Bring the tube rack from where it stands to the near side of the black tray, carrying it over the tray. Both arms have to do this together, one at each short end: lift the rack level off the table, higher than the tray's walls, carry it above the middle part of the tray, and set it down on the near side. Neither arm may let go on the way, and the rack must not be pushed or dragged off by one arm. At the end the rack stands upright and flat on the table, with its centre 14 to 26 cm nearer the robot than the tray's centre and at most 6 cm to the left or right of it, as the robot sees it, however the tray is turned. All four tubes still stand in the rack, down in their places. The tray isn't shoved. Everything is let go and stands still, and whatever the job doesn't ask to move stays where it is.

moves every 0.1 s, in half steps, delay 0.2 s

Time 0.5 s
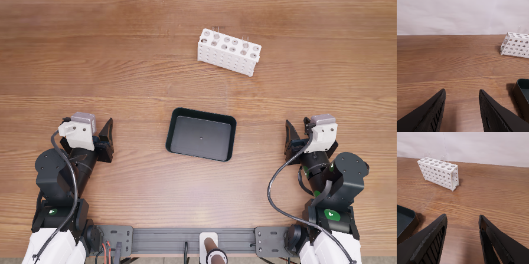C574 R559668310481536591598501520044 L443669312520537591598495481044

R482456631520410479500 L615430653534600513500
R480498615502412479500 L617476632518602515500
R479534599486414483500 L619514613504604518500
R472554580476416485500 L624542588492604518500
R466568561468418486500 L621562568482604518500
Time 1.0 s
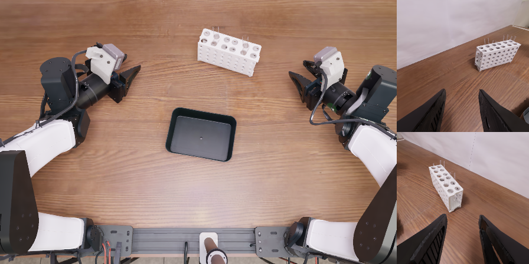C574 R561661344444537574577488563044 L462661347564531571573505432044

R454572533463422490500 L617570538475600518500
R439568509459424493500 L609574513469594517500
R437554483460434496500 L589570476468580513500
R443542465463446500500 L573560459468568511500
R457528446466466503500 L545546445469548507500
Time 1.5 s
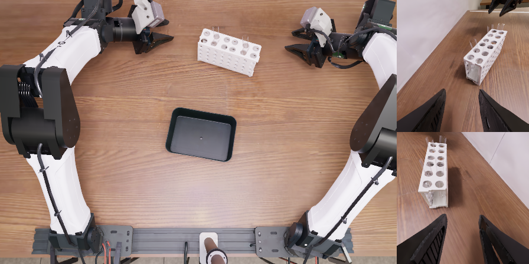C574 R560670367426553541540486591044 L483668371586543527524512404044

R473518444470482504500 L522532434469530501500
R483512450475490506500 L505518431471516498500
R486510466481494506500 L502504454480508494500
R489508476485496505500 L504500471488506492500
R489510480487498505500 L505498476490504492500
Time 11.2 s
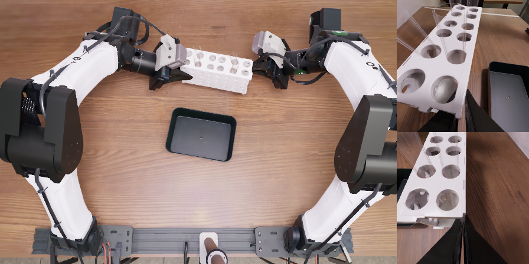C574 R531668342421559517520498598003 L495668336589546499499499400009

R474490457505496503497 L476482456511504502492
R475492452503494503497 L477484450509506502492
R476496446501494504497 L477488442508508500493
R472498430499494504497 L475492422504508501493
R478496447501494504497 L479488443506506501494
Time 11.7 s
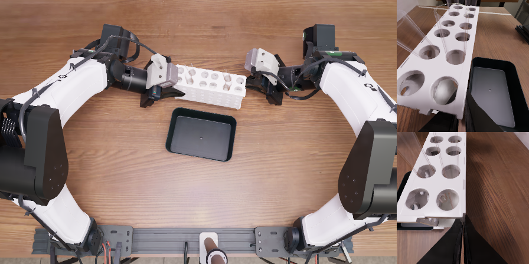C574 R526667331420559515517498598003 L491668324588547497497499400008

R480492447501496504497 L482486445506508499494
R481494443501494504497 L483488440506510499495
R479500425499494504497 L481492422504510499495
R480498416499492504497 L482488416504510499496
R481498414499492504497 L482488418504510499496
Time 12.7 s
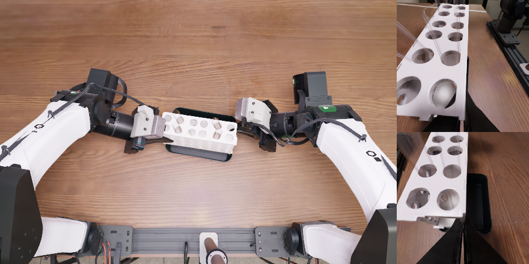C574 R520667301420559509512501599004 L484667293587548488488496401004

R498508406498488502497 L503500420506510499497
R499512410498488502497 L504502425504510499497
R499522412501488504497 L510510432507502496497
R500532414507488503497 L513520438509496496497
R497530431507490503497 L513518454509494496497
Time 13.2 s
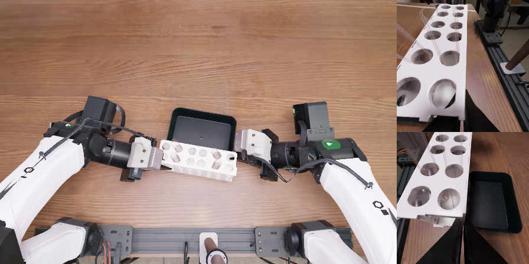C574 R519668285419559506509502600004 L484668277586548485485496401004

R494540456515490505497 L515528474517498492497
R493552479522490505497 L518540490525500491497
R492564492522490505497 L517552492525504491497
R491560504524490507497 L515550501526508490497
R491546514520492506497 L512536510523508491497
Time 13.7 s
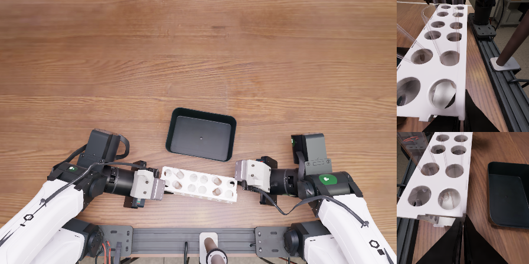C574 R520677272419559506508500600004 L485677264587548488487498401004

R492538510515492505497 L509530504517510492497
R491528506511492506497 L508520500513510493497
R493522504509492504497 L506514499511510494497
R495520497505492503497 L505512493507510496497
R495520489499492504497 L501516485502508498497
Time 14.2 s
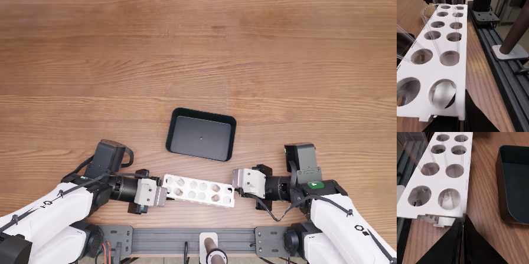C574 R520687271419559506507499600004 L485687263587549488487499401004

R495516489501492504497 L501514485500506500497
R495516489501492504497 L501512487500506502497
R495516489502492502540 L502512489501506504540
R495516489502494502540 L499514488501506504540
R497512497502496502526 L501510485500508502527
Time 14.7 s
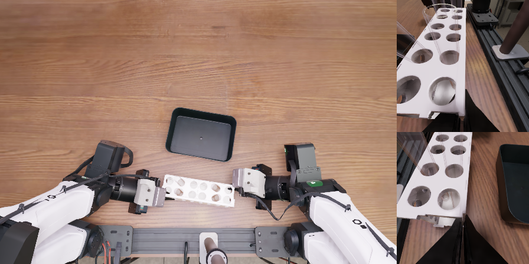C574 R520688270419558505506500600010 L485688263588546488487500401010

R500498520507504503500 L500506480500510500500
R499496525509504502500 L499504478498510500500
R499494523507504503500 L500502482498508500500
R500496518507504503500 L499500486498506498500
R510486500502498502500 L487490476498508498500
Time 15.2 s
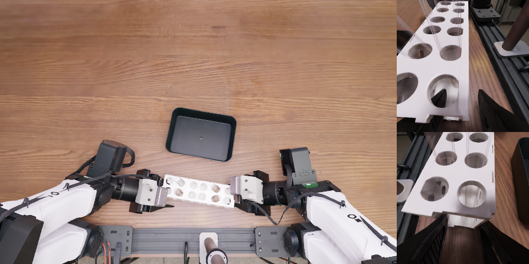C574 R519691266419558500501502600043 L485690263587548487486500401042

R518476482498492502500 L475480469495512497500
R523472474497490503500 L470474474493510495500
R524474468493490504500 L471470482492508493500
R525478466492488500500 L471472482495508495500
R525480466491488498500 L471474482495508495500
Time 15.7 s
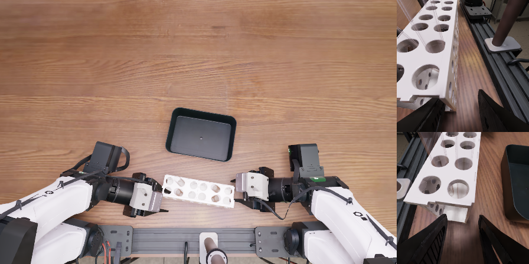C574 R522688269418557503502498600043 L481689260585549484482500402042

R518484469491490498500 L480476484497508497500
R513490475491494498500 L486482493497504497500
R510496479491496498500 L492486500498500498500
R512496489493500497500 L492490508498496498500
R511496495493502497500 L491490514498494498500
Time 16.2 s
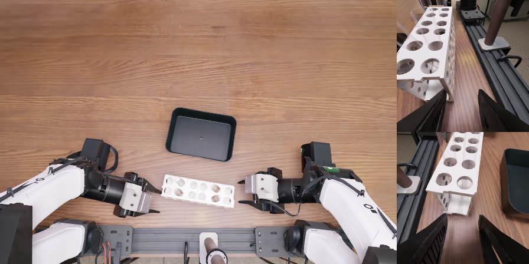C574 R526685268417556501500498600043 L477686259586548481478500402042

R512496497493502497500 L491492516496492499500
R510496498493502495500 L491492516496492501500
R509498494491502496500 L494492511496494501500
R506498490491500496500 L495494507
R503500487491500496500 L497494503
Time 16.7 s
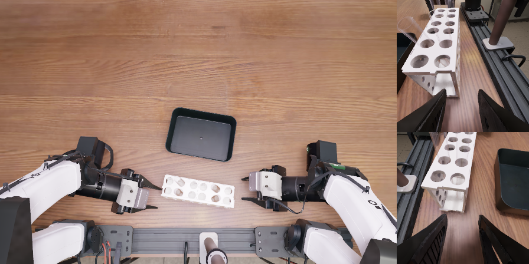C574 R528684270417556504502496600043 L476685262586548485482502402042

R503500485491498496500 L498496500
R503502485489498496500 L498496500
R503502485489498496500 L498496500
R503502487491498496500 L498496502
R502502489493500497500 L498496502
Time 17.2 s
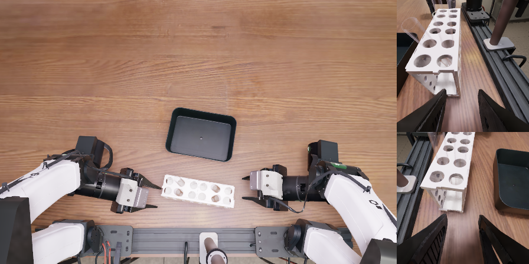C574 R528683270417556504503497600043 L475685262587548485482502402042

R502502491
R501502496
hold
hold
hold
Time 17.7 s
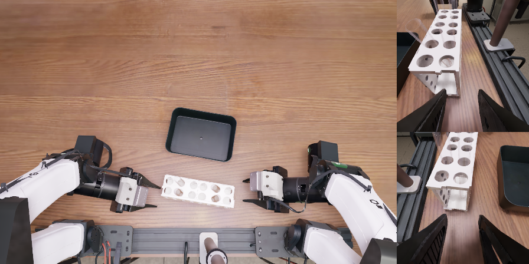C574 R529683268418557502503500600043 L475684263587548485483500401042

hold
hold
hold
hold
hold
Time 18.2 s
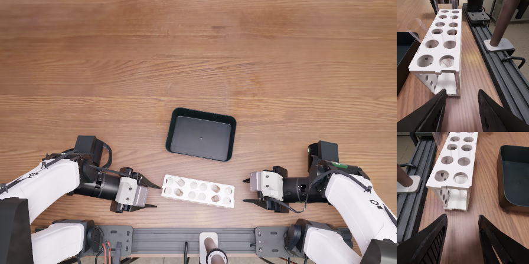C574 R529683268418557502503500600043 L475684263587548485483500401042

hold
hold
hold
hold
hold
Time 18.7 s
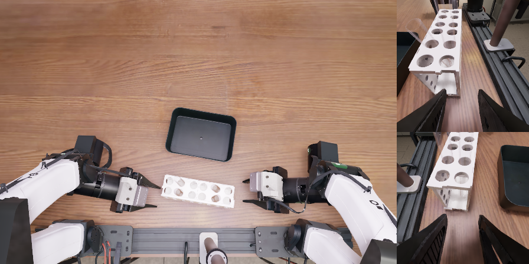C574 R529683268418557502503500600043 L475684263587548485483500401042

done
